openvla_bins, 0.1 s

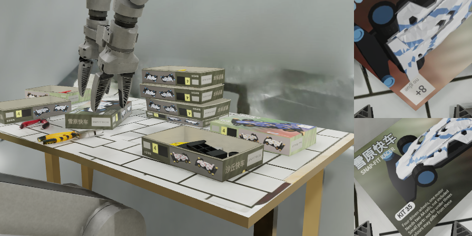R -190 -36 1036, -25 83 50, 76 -15 63, 79. L -278 -91 1248, -13 91 39, -79 14 -59, 79. Camera 267, 0 -97 -22

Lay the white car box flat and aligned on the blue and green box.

129 131 131 129 129 128 170 129 131 130 129 128 128 170
